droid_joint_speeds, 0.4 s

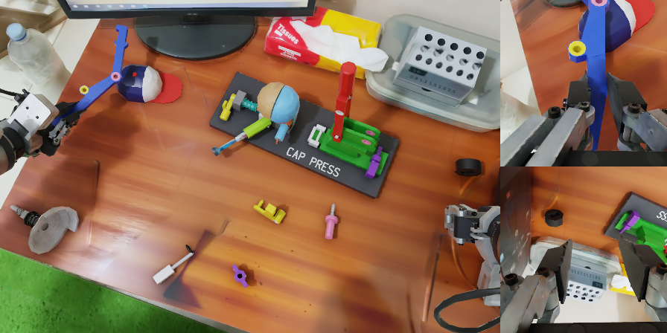R joints 88 45 -125 122 -36 29 -34, 461 -224 227, 41 2 -91, -30 95 -11, 38. L joints 102 -9 -40 -109 -57 10 -4, 479 406 79, 76 -15 -63, -39 -89 -25, 16. Camera 240 4 842, 29 10 -95, 32 -95 0

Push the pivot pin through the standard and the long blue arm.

[0.00, 0.00, 0.00, 0.00, 0.00, 0.00, 0.00, 0.57, -0.57, 0.08, 0.68, -0.02, 0.60, -0.29, -0.13, 1.00]
